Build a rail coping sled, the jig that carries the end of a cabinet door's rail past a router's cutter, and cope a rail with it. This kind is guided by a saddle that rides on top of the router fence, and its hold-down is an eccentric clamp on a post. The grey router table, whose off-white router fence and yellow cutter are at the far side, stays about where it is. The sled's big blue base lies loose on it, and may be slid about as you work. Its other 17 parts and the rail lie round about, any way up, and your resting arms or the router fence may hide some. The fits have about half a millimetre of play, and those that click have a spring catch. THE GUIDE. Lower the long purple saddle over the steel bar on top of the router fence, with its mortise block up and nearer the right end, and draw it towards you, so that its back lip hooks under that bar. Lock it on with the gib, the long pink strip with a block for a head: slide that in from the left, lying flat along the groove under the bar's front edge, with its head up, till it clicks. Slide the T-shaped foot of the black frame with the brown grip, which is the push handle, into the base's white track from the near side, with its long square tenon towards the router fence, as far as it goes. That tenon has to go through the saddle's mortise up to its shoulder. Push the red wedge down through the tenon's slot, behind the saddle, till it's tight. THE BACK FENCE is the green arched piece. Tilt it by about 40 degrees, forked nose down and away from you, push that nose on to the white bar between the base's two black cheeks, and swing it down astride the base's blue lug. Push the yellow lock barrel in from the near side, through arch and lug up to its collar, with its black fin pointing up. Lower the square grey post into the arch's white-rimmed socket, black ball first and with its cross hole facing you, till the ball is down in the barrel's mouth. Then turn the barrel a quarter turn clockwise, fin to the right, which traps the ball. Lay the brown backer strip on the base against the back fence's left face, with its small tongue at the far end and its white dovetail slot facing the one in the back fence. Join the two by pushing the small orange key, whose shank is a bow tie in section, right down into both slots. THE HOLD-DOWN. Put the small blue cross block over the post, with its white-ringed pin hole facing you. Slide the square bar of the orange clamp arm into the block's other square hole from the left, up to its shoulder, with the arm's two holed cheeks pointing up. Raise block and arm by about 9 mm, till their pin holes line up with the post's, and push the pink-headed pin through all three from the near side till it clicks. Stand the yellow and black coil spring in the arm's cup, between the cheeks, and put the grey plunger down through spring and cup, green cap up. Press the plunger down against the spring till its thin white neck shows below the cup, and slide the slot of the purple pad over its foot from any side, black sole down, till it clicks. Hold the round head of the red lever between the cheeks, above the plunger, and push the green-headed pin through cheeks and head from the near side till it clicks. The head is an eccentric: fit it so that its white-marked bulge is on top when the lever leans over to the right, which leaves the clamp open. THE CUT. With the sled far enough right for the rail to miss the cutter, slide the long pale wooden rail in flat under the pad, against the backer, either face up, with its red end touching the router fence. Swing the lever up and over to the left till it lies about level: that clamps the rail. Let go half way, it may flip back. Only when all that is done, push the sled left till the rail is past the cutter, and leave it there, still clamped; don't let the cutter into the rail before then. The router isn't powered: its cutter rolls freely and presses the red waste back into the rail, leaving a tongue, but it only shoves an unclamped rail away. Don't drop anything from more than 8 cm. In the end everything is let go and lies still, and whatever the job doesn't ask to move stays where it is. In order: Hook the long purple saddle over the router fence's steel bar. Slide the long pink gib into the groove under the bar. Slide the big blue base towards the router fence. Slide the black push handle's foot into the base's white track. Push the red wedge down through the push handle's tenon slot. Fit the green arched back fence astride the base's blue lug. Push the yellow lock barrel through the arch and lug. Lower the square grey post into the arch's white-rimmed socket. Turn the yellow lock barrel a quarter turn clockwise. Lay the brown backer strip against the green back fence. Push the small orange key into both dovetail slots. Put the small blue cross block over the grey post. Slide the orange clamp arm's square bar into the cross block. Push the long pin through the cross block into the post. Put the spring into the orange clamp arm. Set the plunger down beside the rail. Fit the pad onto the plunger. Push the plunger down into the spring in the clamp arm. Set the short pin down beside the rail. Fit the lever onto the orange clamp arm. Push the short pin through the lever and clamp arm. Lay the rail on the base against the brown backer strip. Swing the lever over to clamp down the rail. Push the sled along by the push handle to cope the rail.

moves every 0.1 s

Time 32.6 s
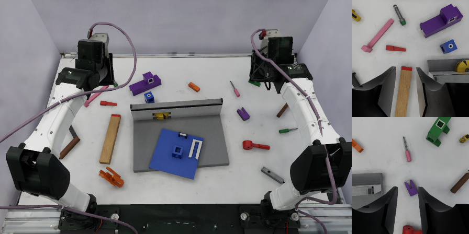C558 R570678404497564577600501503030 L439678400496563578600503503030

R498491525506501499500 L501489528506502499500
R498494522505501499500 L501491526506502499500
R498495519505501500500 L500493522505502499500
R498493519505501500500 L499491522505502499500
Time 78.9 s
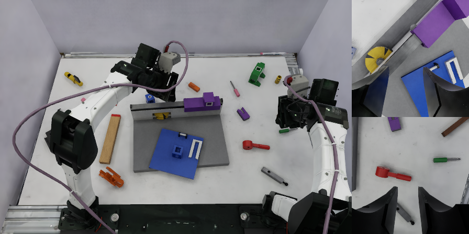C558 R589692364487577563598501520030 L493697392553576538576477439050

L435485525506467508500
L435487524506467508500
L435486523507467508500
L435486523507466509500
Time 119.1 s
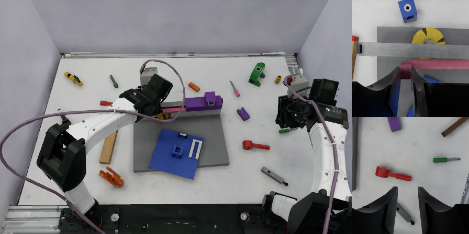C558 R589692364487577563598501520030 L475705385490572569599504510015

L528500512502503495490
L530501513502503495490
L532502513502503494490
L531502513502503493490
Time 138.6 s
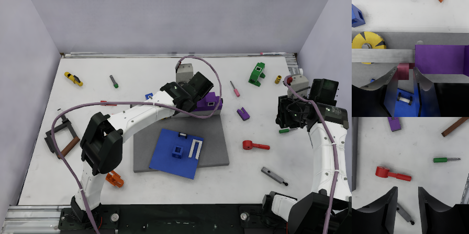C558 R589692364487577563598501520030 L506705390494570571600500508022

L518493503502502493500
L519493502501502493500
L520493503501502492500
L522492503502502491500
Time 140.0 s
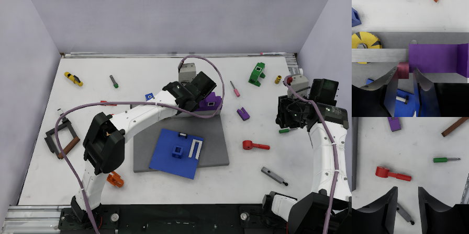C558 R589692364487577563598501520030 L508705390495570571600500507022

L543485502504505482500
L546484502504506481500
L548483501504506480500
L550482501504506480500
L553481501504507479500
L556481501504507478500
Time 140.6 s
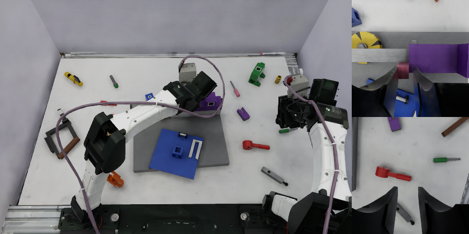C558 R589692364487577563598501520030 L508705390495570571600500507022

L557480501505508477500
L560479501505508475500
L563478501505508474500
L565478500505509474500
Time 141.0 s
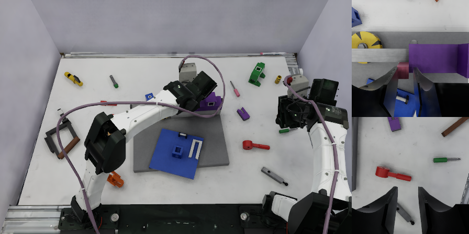C558 R589692364487577563598501520030 L508705390494571571600501507023

L568477500505509473500
L570476500506509472500
L570476500506509472500
L570476500506509471500
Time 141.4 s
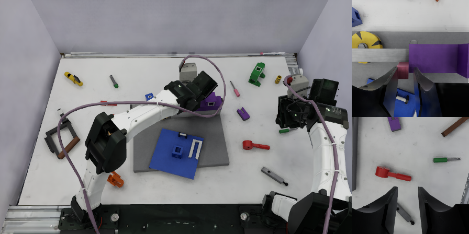C558 R589692364487577563598501520030 L508705390494571571600501507023

L570476500506509471500
L570476500506510471500
L570476500506509471500
L570476500506509471500
L570476500506509471500
L570476500506510471500
L570476500506509471500
L570476500506509471500
L570476500506509471500
L570476500506509471500
L570476500506510471500
L500500500500500500500
hold
L503500499
L504500499
L505500499
L505500499500501498509
L505500499500501498509
L504500500500501498508
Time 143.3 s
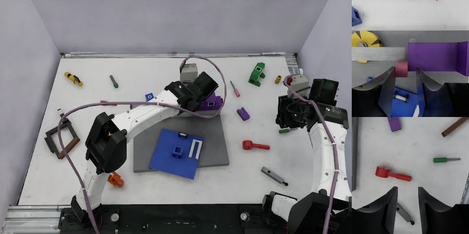C558 R589692364487577563598501520030 L509705389494571571600502507030

L503500501
L502500502
L502500501
L502492498
L502484494
L502477491
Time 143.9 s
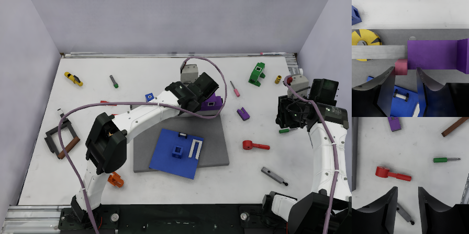C558 R589692364487577563598501520030 L509705388494571570600503506031

L502469489
L502467490501499497500
L499468491501499497500
L496478488499500498500
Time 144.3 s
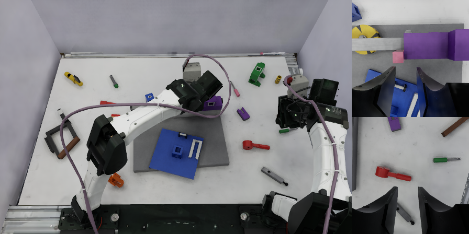C558 R589692364487577563598501520030 L511699385495572569600502505031

L493486485496502499500
L491494477492505500500
L491498469489509499500
L490503459485512499537
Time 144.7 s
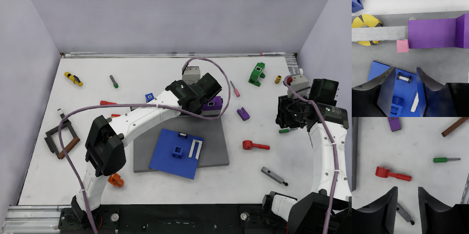C558 R589692364487577563598501520030 L508702380495577564600505502037

L490505454483514499537
L492505454482514498526
L492507454482514498500
L492507456482513498500
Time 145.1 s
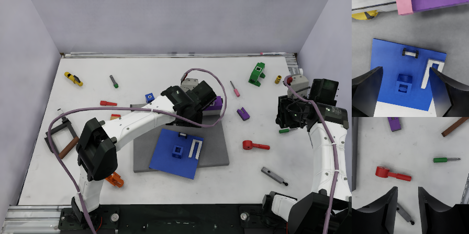C558 R589692364487577563598501520030 L506707368500586551599506490068

L493507457483513498500
L494505461484512498500
L494504463485511497500
L494502466486510497500
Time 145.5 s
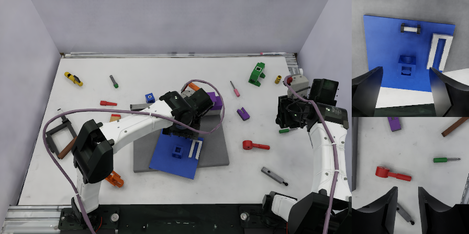C558 R589692364487577563598501520030 L504711358503593537598505481068

L494500469488509497500
L497496477491507497500
L497496480492506497500
L497496482493506497500
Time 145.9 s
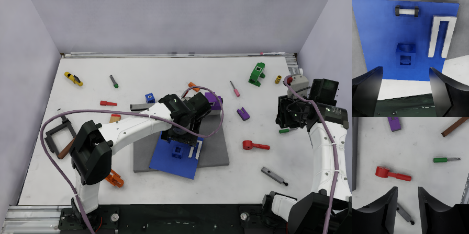C558 R589692364487577563598501520030 L503713352504596529597503475068

L496497483494505497500
L497497487495504497500
L499497491497503496500
L500498495498503496500
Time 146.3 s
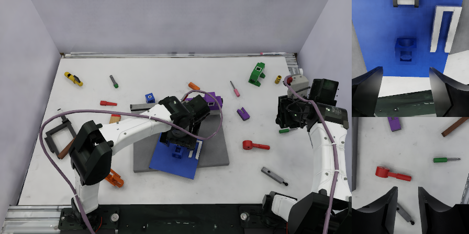C558 R589692364487577563598501520030 L502716349504597525596503473068

L501497496499502496500
L503496498500502495500
L504496499500502495500
L503496499500502495500
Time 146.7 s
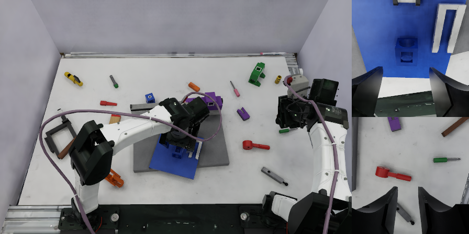C558 R589692364487577563598501520030 L501717349504597524596503473068

L503494499500502495500
L503493499500502495500
L503492499500502496500
L503492498500502496500
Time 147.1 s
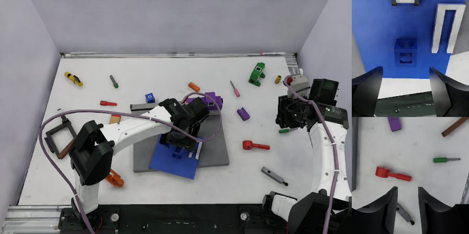C558 R589692364487577563598501520030 L502718349504597524596503472068

L503492498500501496500
L503493499500501496500
L502493499500501496500
L502493499500501496500
L502493499500501497500
L502493499500501497500
L502493499500501497500
L502493499500501497500
L502492499500501497500
L502493499500501497500
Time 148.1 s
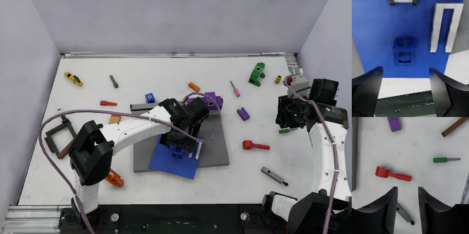C558 R589692364487577563598501520030 L502717349506597524596501472068

L502493499501501497500
L501494499
L501494499
L500495500
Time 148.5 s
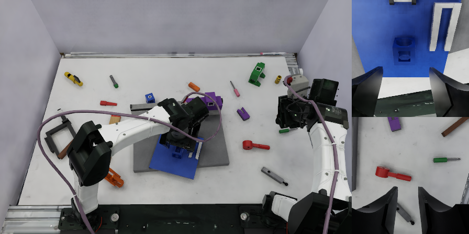C558 R589692364487577563598501520030 L502717349506597524596501472068

L501496500
L501496500
L501496500
L501496500
L501496500
L501496500
L500496500
L498497501500499500500
L496499501
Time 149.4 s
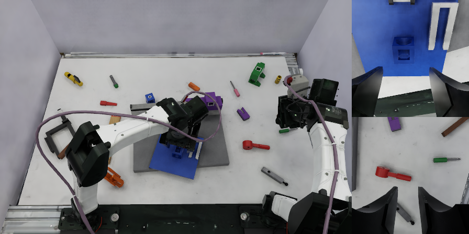C558 R589692364487577563598501520030 L502715349508597525596500471068

L497501500
L497501499
L497501499
L497501499
L497501499
L497501499
L497501499
L497501499
L497501499
L497501499
L498501499
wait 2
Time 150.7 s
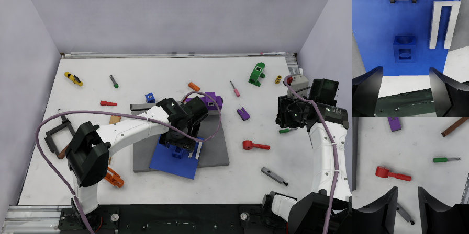C558 R589692364487577563598501520030 L502716348507597524596500471068

hold
hold
L500508502500500500488
L500516504501499500488
L500516504501499500491
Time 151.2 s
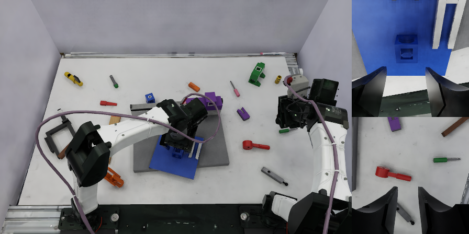C558 R589692364487577563598501520030 L500718347505597523596502471057

L503517507
L506515510503499498500
L506516510503499498500
L505513510
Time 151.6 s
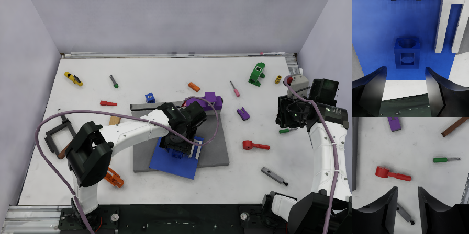C558 R589692364487577563598501520030 L500721347506597523596501471057

L505513510
L505514510
L504516509
L503516509
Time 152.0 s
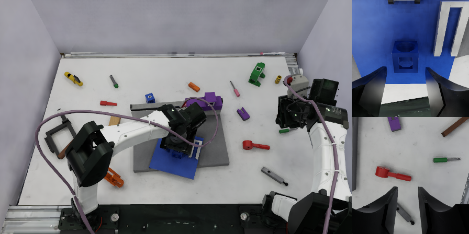C558 R589692364487577563598501520030 L501723348507597524596500471057

L503516509
L503517509
L502516509
L502515508
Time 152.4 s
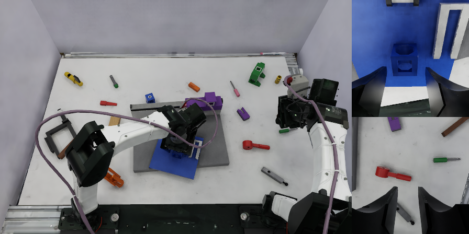C558 R589692364487577563598501520030 L501724348508597525596500471057

L502514508
L501514508
L501514508
L500514507
L500514507
L500514507
L500513507
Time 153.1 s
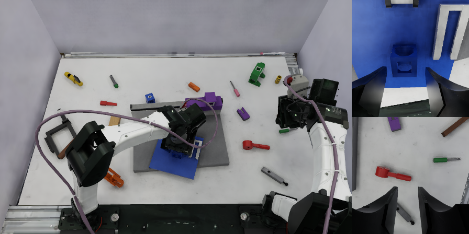C558 R589692364487577563598501520030 L502724348508596525596499471057

L501513508
L500512507
L500509505
L501507505
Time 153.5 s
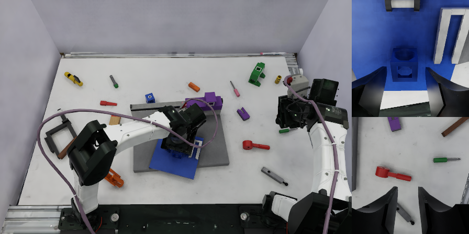C558 R589692364487577563598501520030 L502726349507597525596500472057

L501507505
L500507505
L500507505
L500507504
L500507505
L500507505
L500507505
L500507505
L501507505
L500507504
L500505503
L501502502
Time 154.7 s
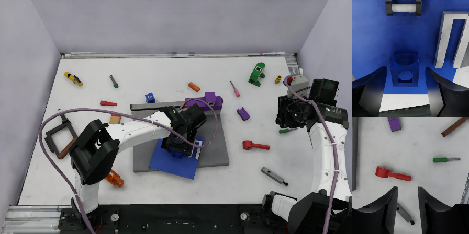C558 R589692364487577563598501520030 L502727350507597525596501472057

L501501502500500500460
L500501501500500500460
L500501501500500500460
L500501501500500500468
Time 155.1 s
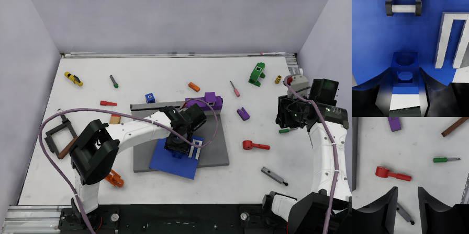C558 R589692364487577563598501520030 L502727350507597525596501472034

L500501501500500500467
L500501501500500500467
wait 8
L500495501
L500489501
L505489501500498500490
L509489502500496500490
L514489502500493500490
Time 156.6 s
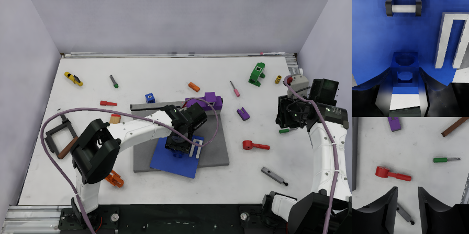C558 R589692364487577563598501520030 L503727351506597525596501474034

L517489501500491500490
L518489499501490500490
L519489497501490500490
L519489497501490500490
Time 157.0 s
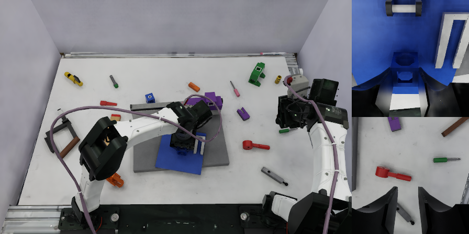C558 R589692364487577563598501520030 L507727353504597525598501483034

L520489496501490500490
L520489497501489500490
L520489496501489500490
L519489496501489500490
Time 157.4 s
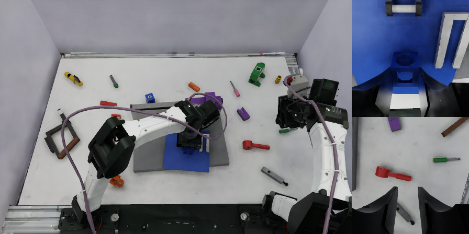C558 R589692364487577563598501520030 L512727353501597525600501492034

L519489495501490500490
L514488495501492500490
L513489494501493500490
L511489494501493500490
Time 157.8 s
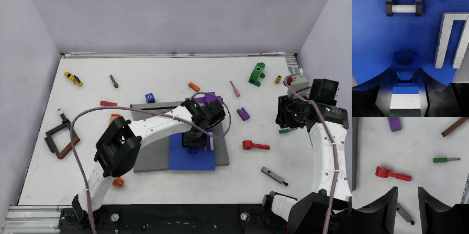C558 R589692364487577563598501520030 L516727354500597525600501499034

L512488494501494500490
L512488495501494500490
L512488495501494500490
L510490494501495500490
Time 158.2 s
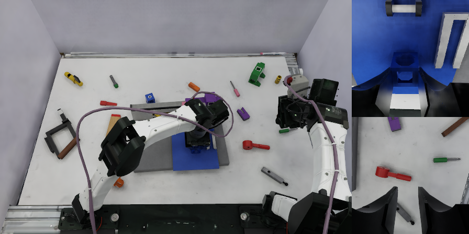C558 R589692364487577563598501520030 L518727354498597525600501505034

L507491493501497500490
L505491493
L505491493
L505491493
L505491493
L505491493
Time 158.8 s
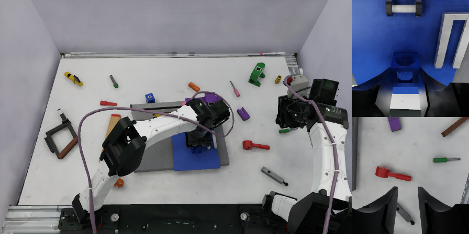C558 R589692364487577563598501520030 L519727354498597525600501506034

L504491493
L504491494
L502492496
L501492499
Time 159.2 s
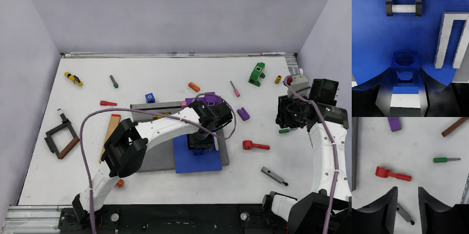C558 R589692364487577563598501520030 L520727352497597525600501506034

L500492500
L500492500
L500492501
L500492501
L500492501
L500492500
L501492500
L501492500
L501492501
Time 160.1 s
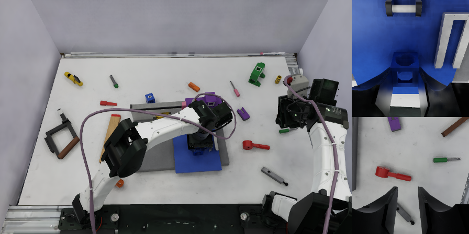C558 R589692364487577563598501520030 L520727352497597525600501506034

L501493501
L501493501
L501493501
L501493501
L501493501
L501493501
L501494501
L501494501
L501494501
L501498501
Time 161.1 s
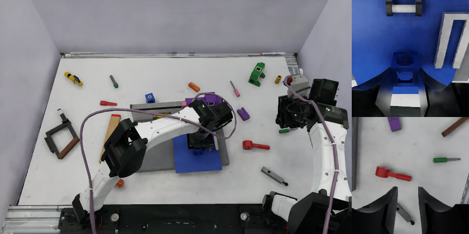C558 R589692364487577563598501520030 L520726352497597525600501507034

L501501501
L501504501
L501506501
L501509501
L500511500
L499514500
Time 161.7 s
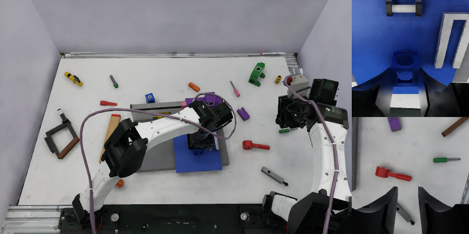C558 R589692364487577563598501520030 L520727352498597526600501507034

L499515500
L500500500
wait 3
L500500501500500500523
L500500501500500500523
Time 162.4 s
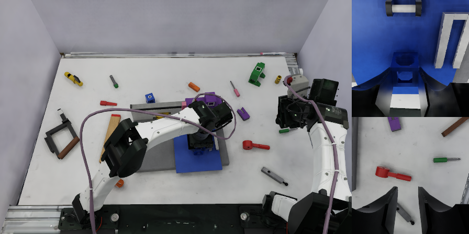C558 R589692364487577563598501520030 L520727352498597526600501507034

L500500500500500500522
hold
L499502499
L499502499
L499502499
L499493497
L499485496
